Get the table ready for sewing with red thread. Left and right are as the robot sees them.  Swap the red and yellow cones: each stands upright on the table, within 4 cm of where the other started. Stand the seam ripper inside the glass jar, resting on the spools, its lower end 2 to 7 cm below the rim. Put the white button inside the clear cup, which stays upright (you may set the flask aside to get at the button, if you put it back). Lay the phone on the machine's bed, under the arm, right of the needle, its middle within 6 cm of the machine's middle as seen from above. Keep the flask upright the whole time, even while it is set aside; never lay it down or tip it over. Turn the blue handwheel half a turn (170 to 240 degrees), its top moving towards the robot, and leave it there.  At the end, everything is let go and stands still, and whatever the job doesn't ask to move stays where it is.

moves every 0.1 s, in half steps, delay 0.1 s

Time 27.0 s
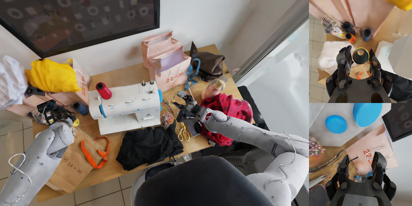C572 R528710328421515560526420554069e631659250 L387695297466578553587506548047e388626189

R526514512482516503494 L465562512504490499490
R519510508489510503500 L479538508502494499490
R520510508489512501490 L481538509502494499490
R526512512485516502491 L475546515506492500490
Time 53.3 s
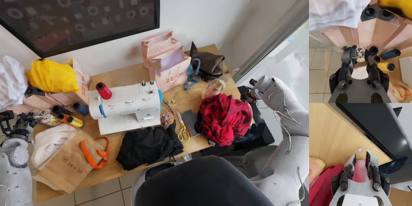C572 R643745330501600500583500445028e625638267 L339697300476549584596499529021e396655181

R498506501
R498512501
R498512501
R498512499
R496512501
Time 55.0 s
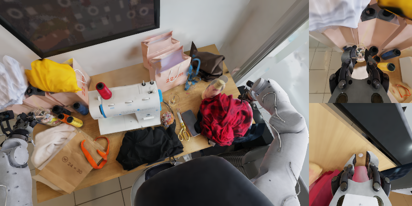C572 R643753331500600501584500445028e621644270 L339697300476549584596499529021e396655181

R496508499
R500500500
R500500500
hold
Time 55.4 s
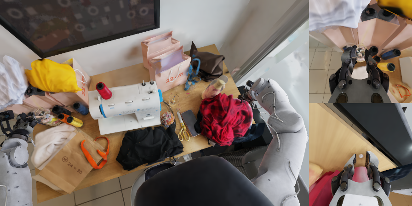C572 R643753331500600501584501445028e620645270 L339697300476549584596499529021e396655181

hold
R499500498
R499496498
hold
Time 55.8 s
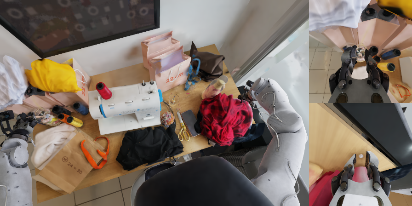C572 R642753331500600500584500446028e620645270 L339697300476549584596499529021e396655181

hold
R504498499
hold
R503500497501504498500 L504492487
R504500493 L508484473
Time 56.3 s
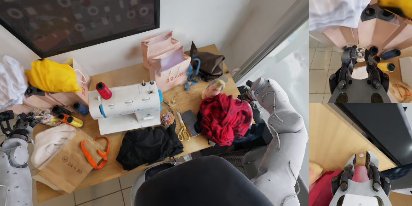C572 R642752331500600500584500446028e620644270 L339697300476549584596498529021e395655179

R502502494 L511474455
R501504498 L513472450
R500506500 L511478455
R500506500 L511484464
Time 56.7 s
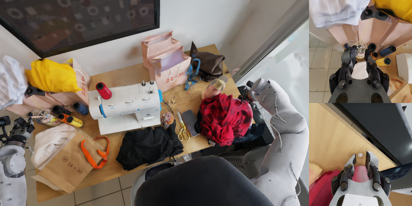C572 R643753330500600501583500445028e621644269 L342691291476548584596498529021e394648170

R498504499 L511486470
R496504501 L508488475
R496502501 L506490479
R496502499 L505492483
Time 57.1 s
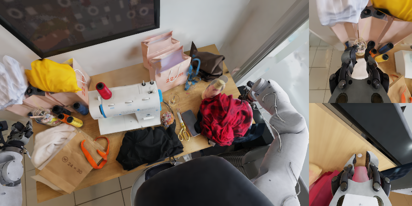C572 R643753330500600501583500444028e621644270 L343689287476548584596498529021e393643164

R498502499 L503496490
L502498492
L505494491
L505492489
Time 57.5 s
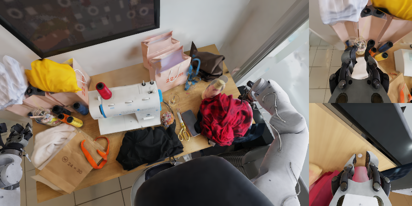C572 R643753331500600501583500444027e621644270 L344688285476549584596498529021e393640162

R498502499 L503494489
R498502499 L503496490
R496502499500500500473 L504496495
R497502497500500500473
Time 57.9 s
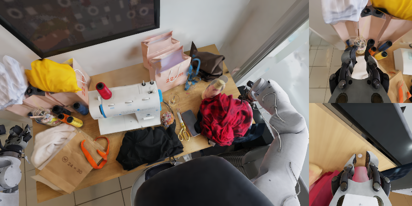C572 R643753331500600501583500444022e621644270 L344687283476549584596499529021e393638160

R501502498500500500484
R501502496498500499489
R501502496498500499489
R498502499500500500489
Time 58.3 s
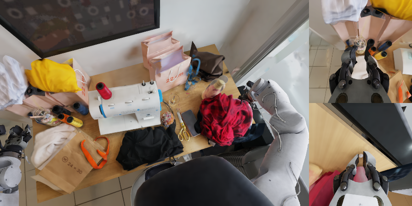C572 R643753331500600501583500444012e621644270 L345686283476549584596499529021e393638160

R498502499
R499502498
hold
hold
hold
